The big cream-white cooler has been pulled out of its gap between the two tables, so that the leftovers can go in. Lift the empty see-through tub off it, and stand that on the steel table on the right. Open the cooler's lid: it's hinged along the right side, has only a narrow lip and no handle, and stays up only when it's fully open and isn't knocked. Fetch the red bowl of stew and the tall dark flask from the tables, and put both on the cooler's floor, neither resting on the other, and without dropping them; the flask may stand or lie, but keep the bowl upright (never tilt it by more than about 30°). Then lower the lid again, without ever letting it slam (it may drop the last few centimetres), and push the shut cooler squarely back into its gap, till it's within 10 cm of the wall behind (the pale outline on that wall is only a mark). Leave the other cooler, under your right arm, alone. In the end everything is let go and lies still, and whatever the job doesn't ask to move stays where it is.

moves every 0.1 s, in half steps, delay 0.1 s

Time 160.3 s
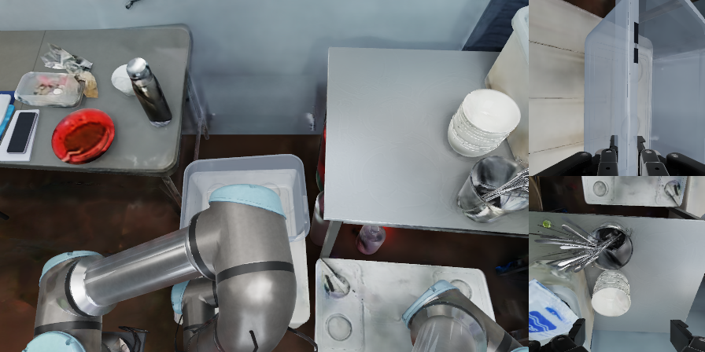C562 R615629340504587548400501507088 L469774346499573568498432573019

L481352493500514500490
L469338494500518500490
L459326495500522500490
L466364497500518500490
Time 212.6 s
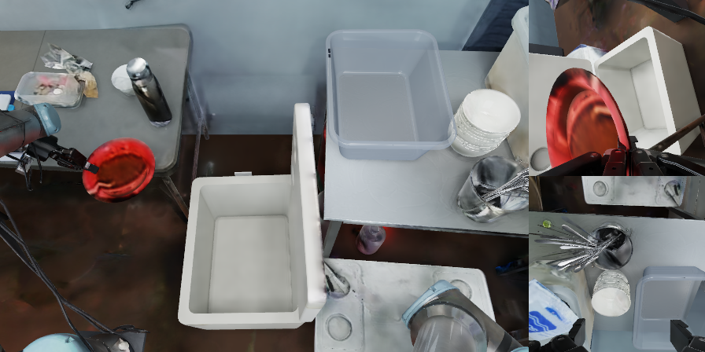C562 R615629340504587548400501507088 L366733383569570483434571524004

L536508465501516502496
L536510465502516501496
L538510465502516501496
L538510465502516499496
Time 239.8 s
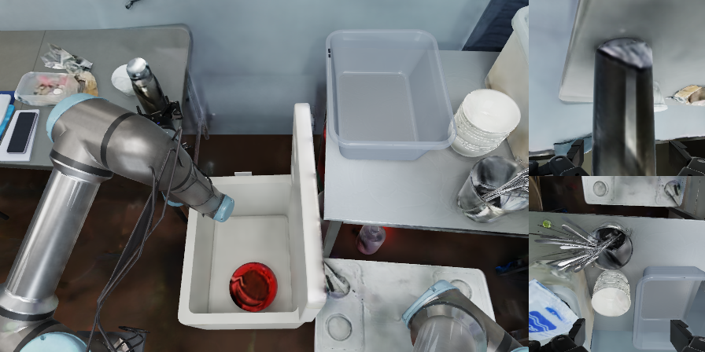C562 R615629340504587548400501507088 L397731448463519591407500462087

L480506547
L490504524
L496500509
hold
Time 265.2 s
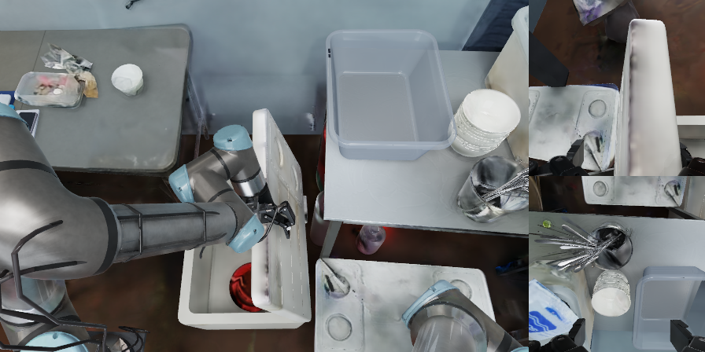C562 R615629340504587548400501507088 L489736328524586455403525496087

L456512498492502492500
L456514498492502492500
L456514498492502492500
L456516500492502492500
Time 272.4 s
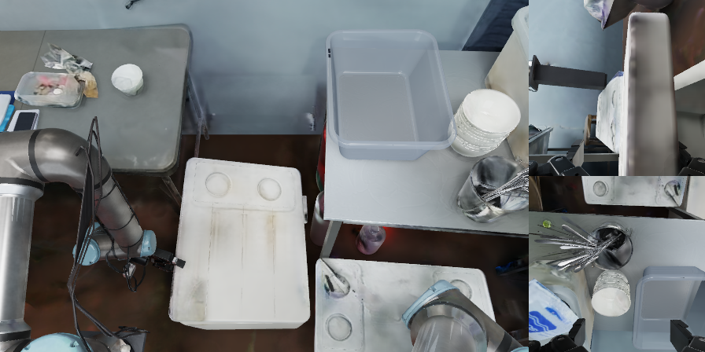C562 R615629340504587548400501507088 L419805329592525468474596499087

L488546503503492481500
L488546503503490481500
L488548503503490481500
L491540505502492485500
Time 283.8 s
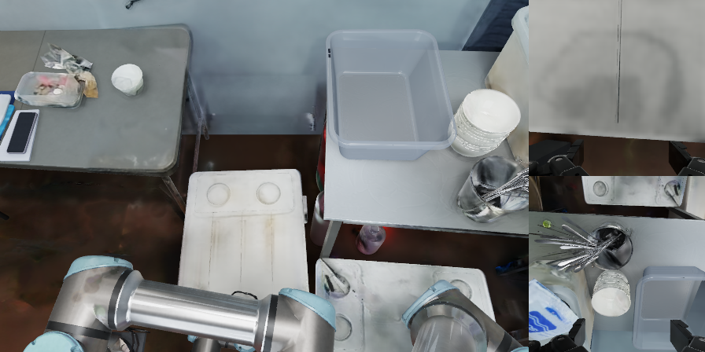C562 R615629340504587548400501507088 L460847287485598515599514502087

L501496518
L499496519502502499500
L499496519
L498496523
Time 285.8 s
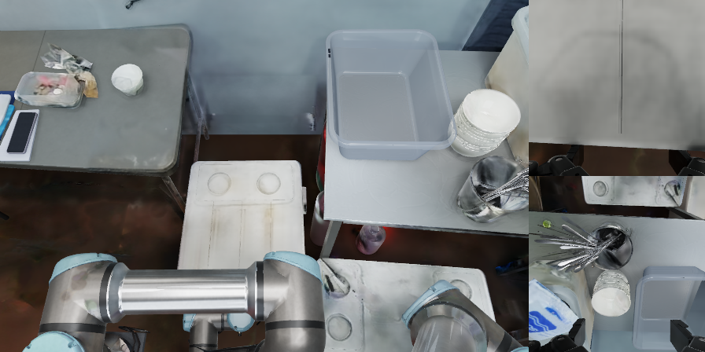C562 R615629340504587548400501507088 L457846301487598516599514497087

L496496532
L496496532
L497498534502504499500
L499496534
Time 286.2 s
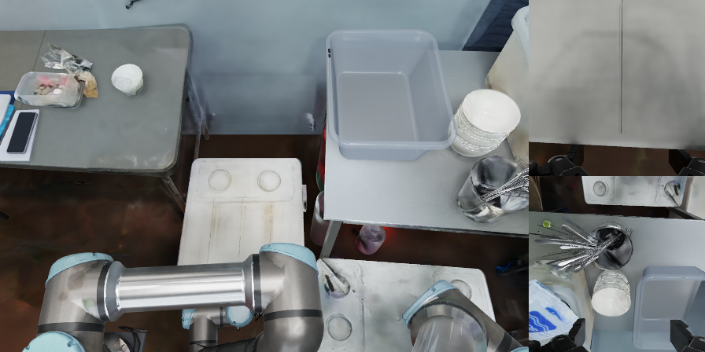C562 R615629340504587548400501507088 L456845304487598516599514496087

L499496534
L499494534502504499500
L499494534
L499494534
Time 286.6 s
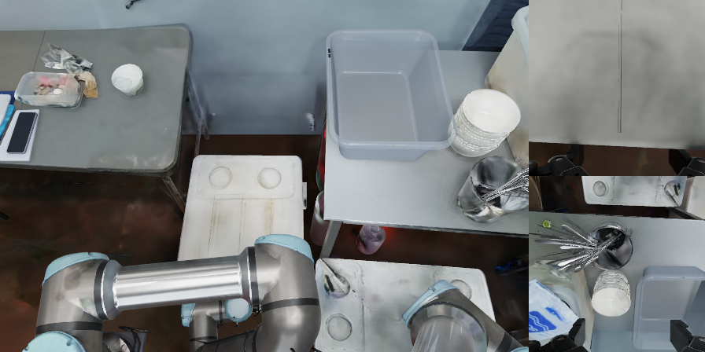C562 R615629340504587548400501507088 L456845307487598516599514495087

L497494534502504499500
L497494540
L497492542
L498492538502504499500
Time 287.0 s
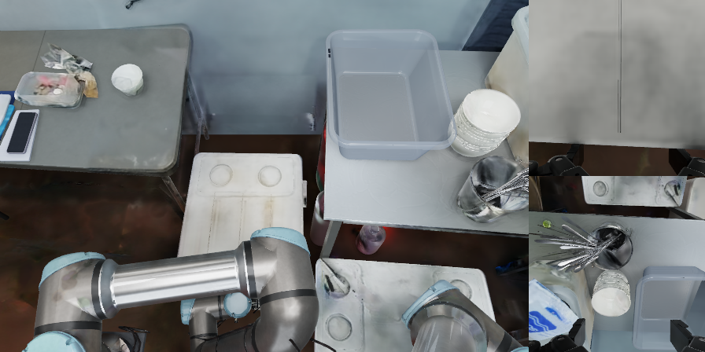C562 R615629340504587548400501507088 L455845310487598516599514494087

L499494535
L499494535
L499496534502504499500
L499496534
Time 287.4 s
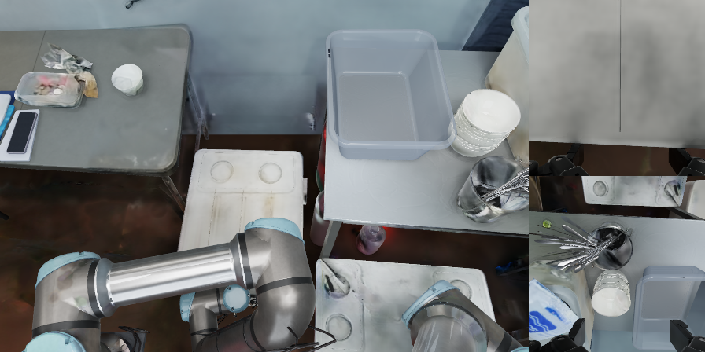C562 R615629340504587548400501507088 L454844314487598516599514493087

L501494533
L501494533
L503494534
L505494534
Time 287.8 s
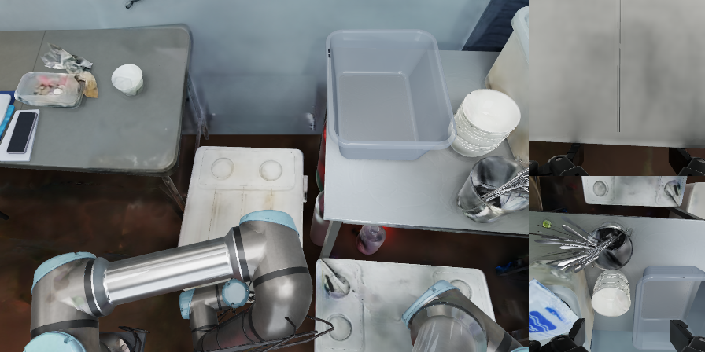C562 R615629340504587548400501507088 L454844317487598516599514492087

L507494533
L507494533
L507494533
L507496533
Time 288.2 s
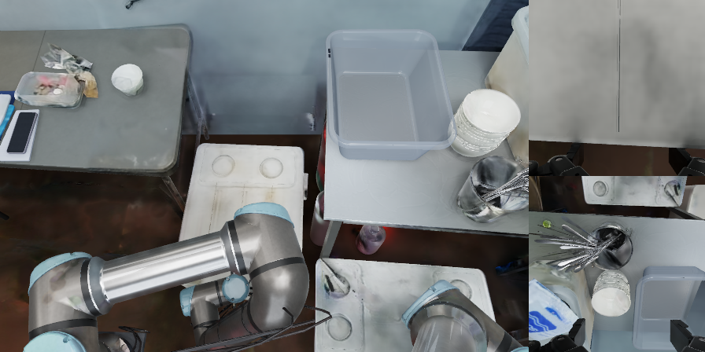C562 R615629340504587548400501507088 L454844320487598516599514491087

L507496533
L507496533
L508494535
L508492537
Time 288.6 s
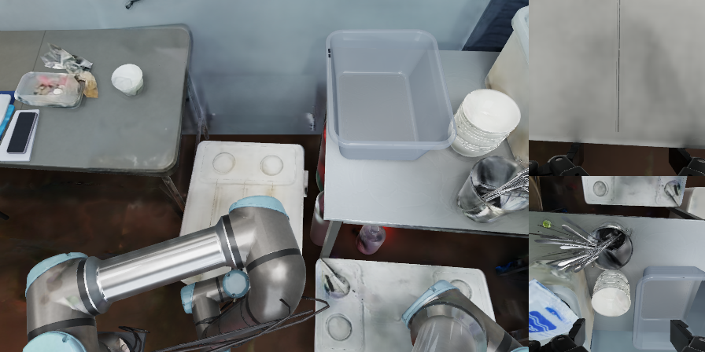C562 R615629340504587548400501507088 L454844323487598516599514491087

L508490537
L508488535
L508488535
L509486541
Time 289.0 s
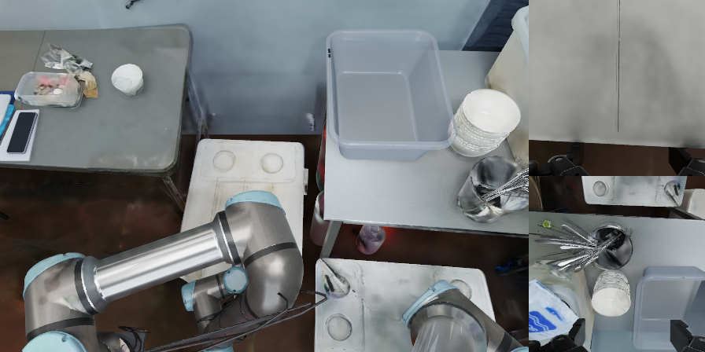C562 R615629340504587548400501507088 L454843325487598516599515491087

L510488543
L510490535
L508492529
L507494525
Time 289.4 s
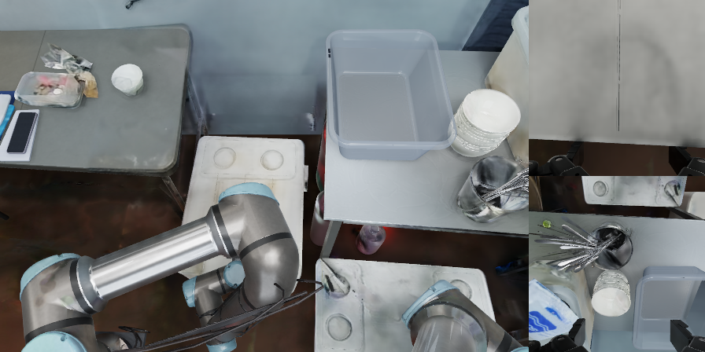C562 R615629340504587548400501507088 L455842329487598516599515491087

L506494523
L506494521
L508494521
L507492519
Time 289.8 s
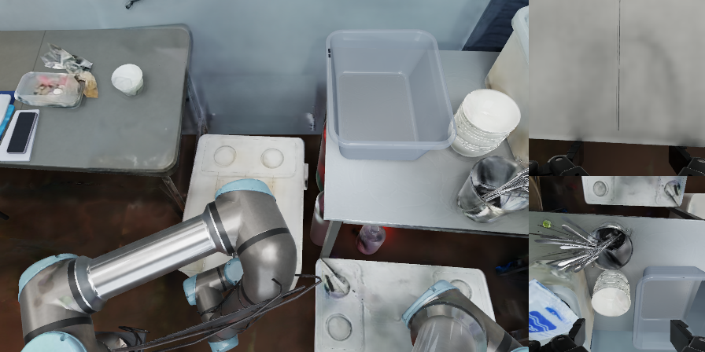C562 R615629340504587548400501507088 L455842331487598516599515491087

L507492519
L507492519
L508492521
L507492519
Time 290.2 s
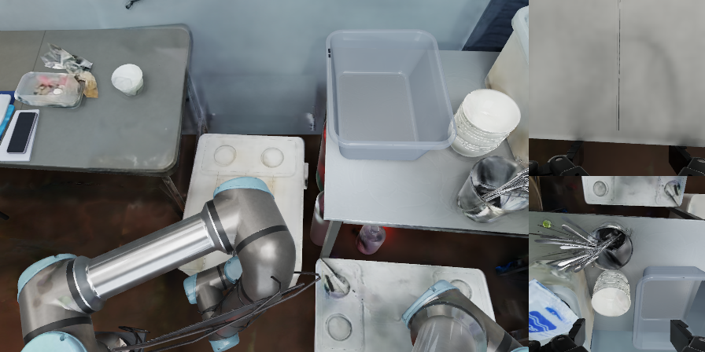C562 R615629340504587548400501507088 L455842332487598516599515491087

L507494519
L507494517
L507496517
L507494517
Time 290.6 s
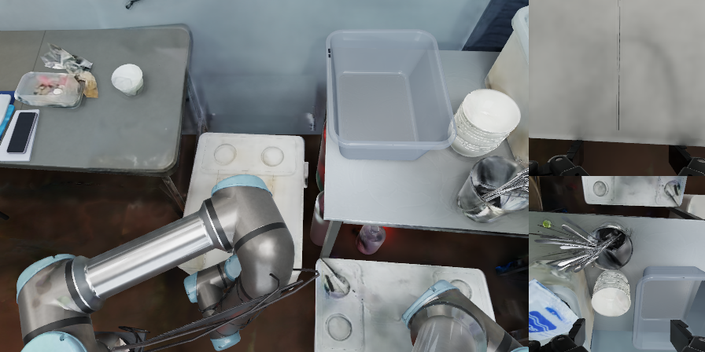C562 R615629340504587548400501507088 L455842333487598516599515491087

L507496517
L507496517
L506496515
L506496513
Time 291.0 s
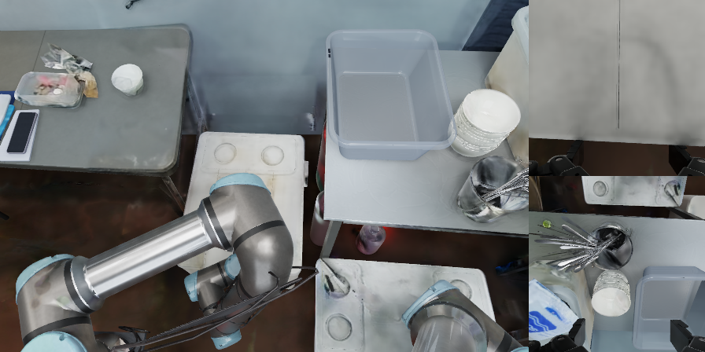C562 R615629340504587548400501507088 L455842334487598516599515491087

L505496511
L505496509
L500500500500500500500
hold
L499500498
L499498496
L498498494
L498498494
L496498495
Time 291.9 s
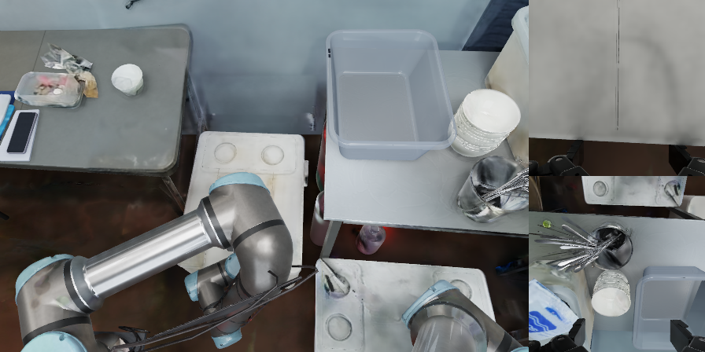C562 R615629340504587548400501507088 L456841334487598516599514491087

L497500497
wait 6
L501500504
L502500508
L501500512
L503500518
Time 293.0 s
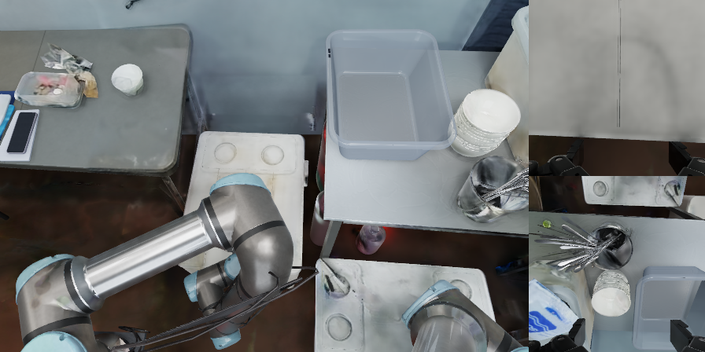C562 R615629340504587548400501507088 L455842334487598516599515491087

L504500522
L506498523
L506498529
L509496533
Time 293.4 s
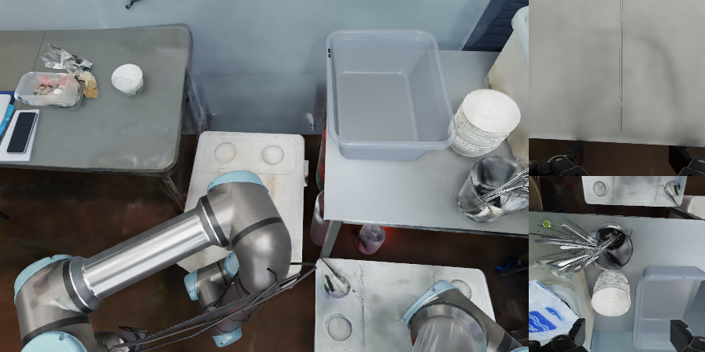C562 R615629340504587548400501507088 L454842335486598515598515491087

L510496535
L510496537
L510496537
L510496537
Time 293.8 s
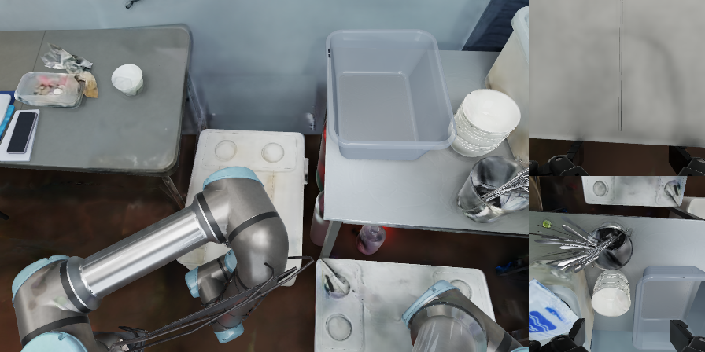C562 R615629340504587548400501507088 L455842338486598515598515491087

L510494537
L510494537
L511494540
L512494544
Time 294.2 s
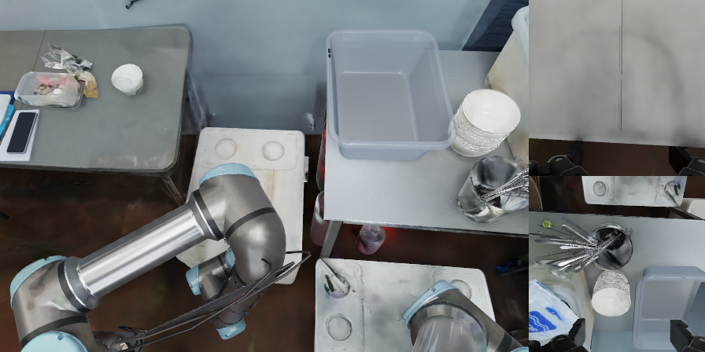C562 R615629340504587548400501507088 L455842340486598515598515491087

L513494546
L512494553
L515492556
L516492560
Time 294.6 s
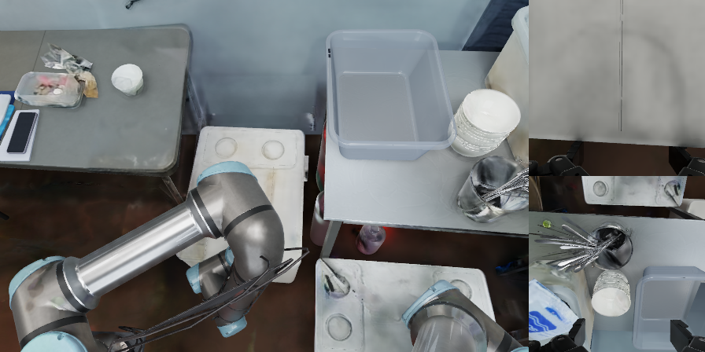C562 R615629340504587548400501507088 L455842341486598514598515491087

L516490558505500496500
L516492558
L516490558505500496500
L515492554
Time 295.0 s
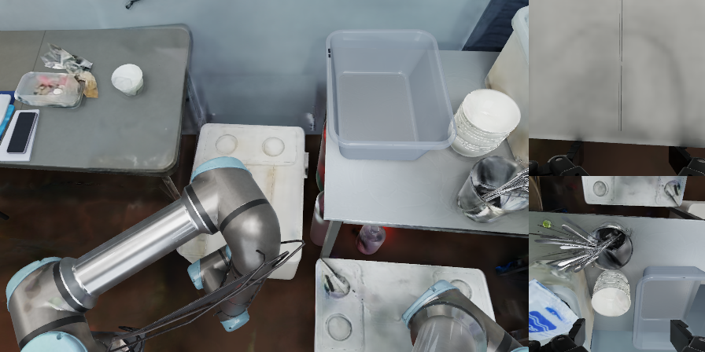C562 R615629340504587548400501507088 L455842345486598514598515491087

L515490554
L515492546
L514494542
L513494540
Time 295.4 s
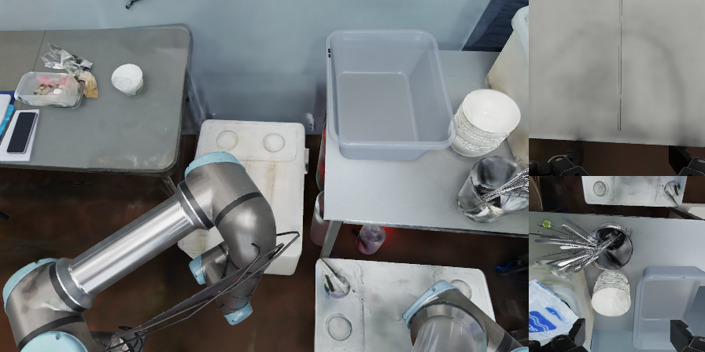C562 R615629340504587548400501507088 L456842350487598515598515491087

L513496540
L513494540
L511494540
L511494539
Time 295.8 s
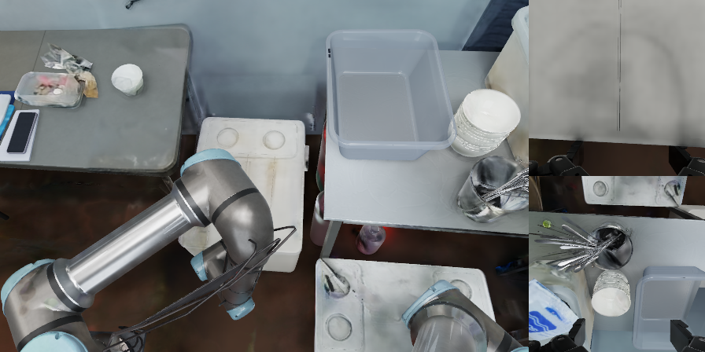C562 R615629340504587548400501507088 L456842353487598515598515491087

L511494539
L512494542
L513494548
L515492554
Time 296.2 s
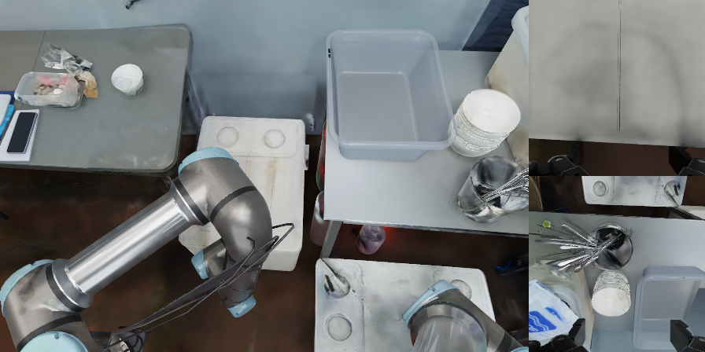C562 R615629340504587548400501507088 L456842355487598515598515491087

L516490550
L514494544
L514494542
L514494544
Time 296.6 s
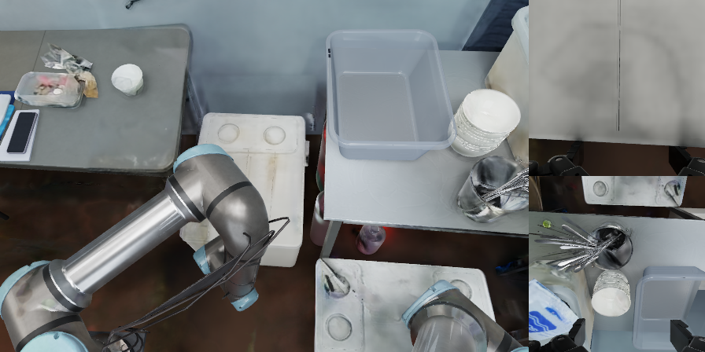C562 R615629340504587548400501507088 L457842358487598515598515491087

L514494550504498499500
L515492554
L516490552
L516490560
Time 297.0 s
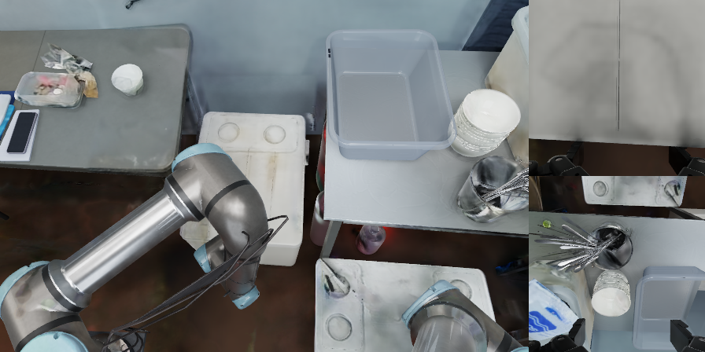C562 R615629340504587548400501507088 L457843360486598514598515491087

L517488562506498498500
L515490554
L512492544
L512494542
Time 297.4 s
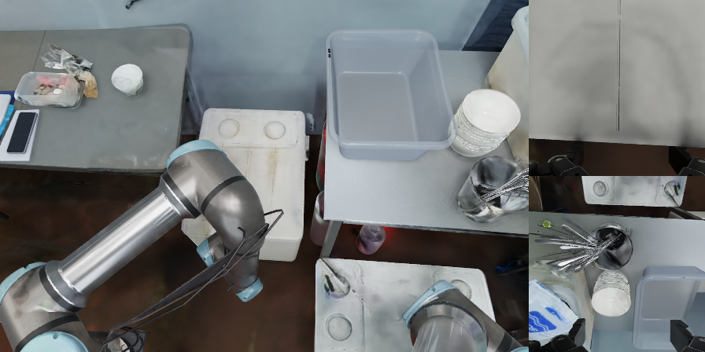C562 R615629340504587548400501507088 L458842365486598515598515492087

L512494542
L511494540
L511492540503498497500
L511492540
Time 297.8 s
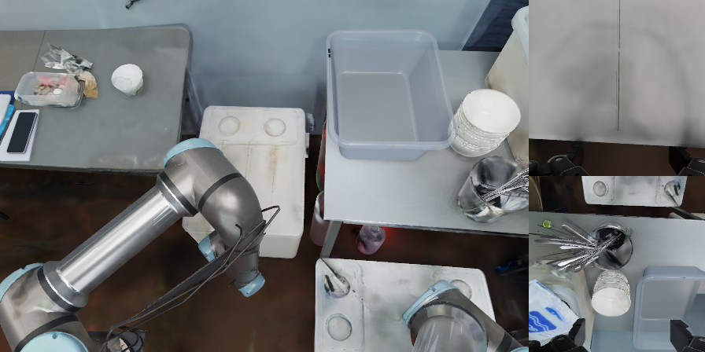C562 R615629340504587548400501507088 L459842369486598515598515492087

L511492540
L511492540
L511492540
L511492540
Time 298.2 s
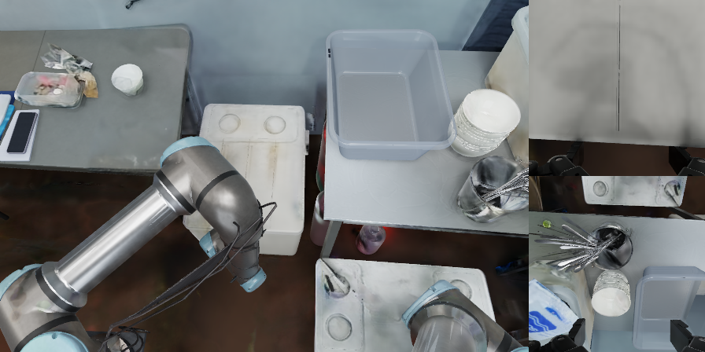C562 R615629340504587548400501507088 L459842371487598515599515492087

L511492547
L512490553
L514490558
L515488562
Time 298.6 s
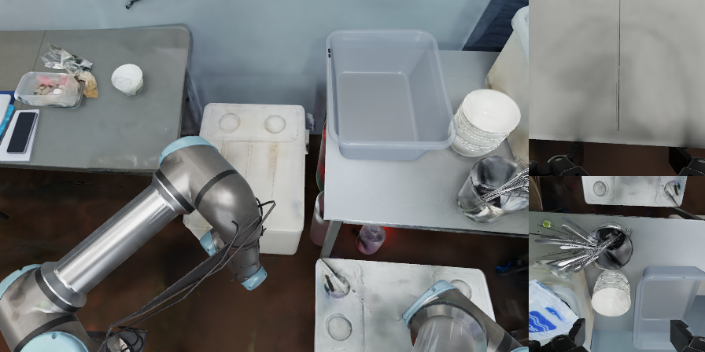C562 R615629340504587548400501507088 L459843372486598515599515492087

L516488564
L515486562504498499500
L515486562
L515484562
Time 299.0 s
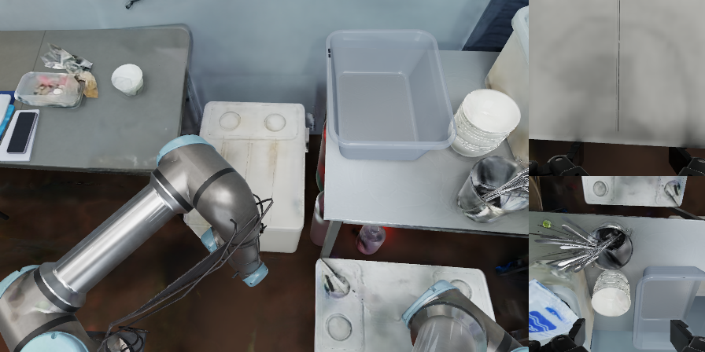C562 R615629340504587548400501507088 L460843374486598515599515492087

L516484564
L516482564505498496500
L516484564505498496500
L516482560507498496500
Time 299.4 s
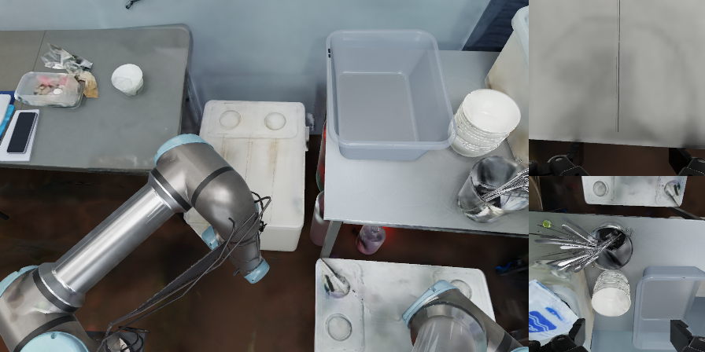C562 R615629340504587548400501507088 L460843378486598514599515492087

L512486544
L509490533
L508492529
L507492527
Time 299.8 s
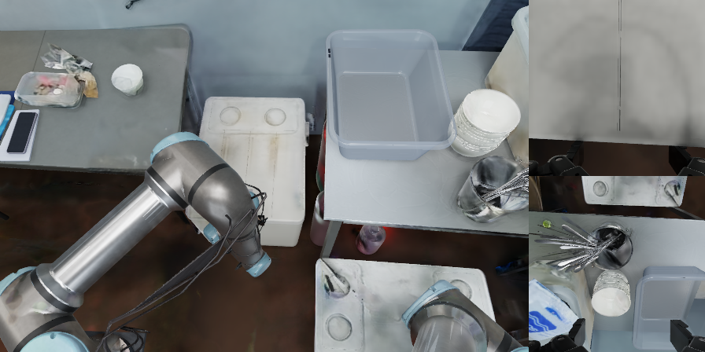C562 R615629340504587548400501507088 L461842382487598515599514493087

L507494525
L506494523
L506494521
L506494521
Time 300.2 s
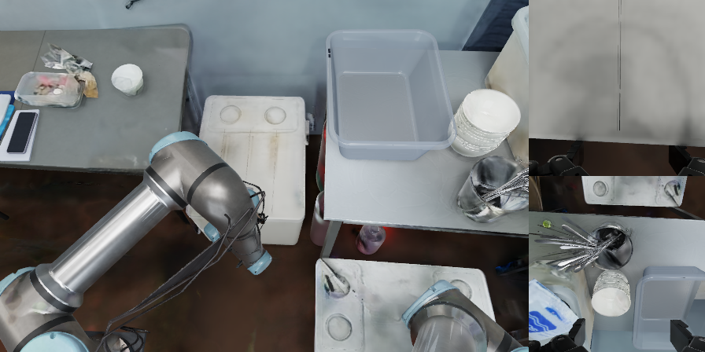C562 R615629340504587548400501507088 L461842383487598515599514493087

L506494521
L506494521
L506494521
L505494519
